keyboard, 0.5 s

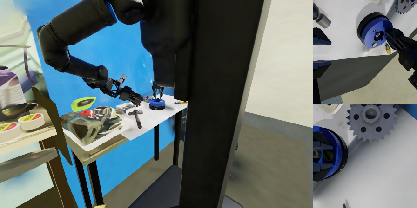R 13 325 1025, 0 100 -1, 100 0 3, 28. L -104 286 835, 85 50 17, 51 -71 -48, 29. Camera 393, 0 35 94, 100 0 0

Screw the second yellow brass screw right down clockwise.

R> a1 f1 w1 x5
